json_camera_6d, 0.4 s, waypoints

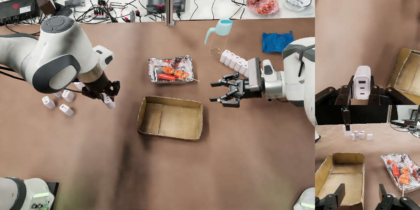R 216 -51 726, -86 7 51, 19 -87 45, 64. L -191 -24 720, 9 45 89, 98 -18 -1, 29. Camera 782, -5 -46 -89
{"right": {"position": [0.216, -0.051, 0.726], "rotation": [-0.476, -0.480, -0.737, 0.193, -0.874, 0.446], "gripper": 0.064}, "left": {"position": [-0.191, -0.024, 0.720], "rotation": [-0.152, -0.878, 0.454, 0.984, -0.176, -0.010], "gripper": 0.029}}

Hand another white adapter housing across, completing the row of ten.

{"right": {"position": [0.091, -0.029, 0.715], "rotation": [-0.485, -0.408, -0.773, 0.019, -0.889, 0.457], "gripper": 0.064}, "left": {"position": [-0.010, -0.033, 0.710], "rotation": [-0.010, -0.885, 0.465, 0.998, -0.037, -0.048], "gripper": 0.000}}
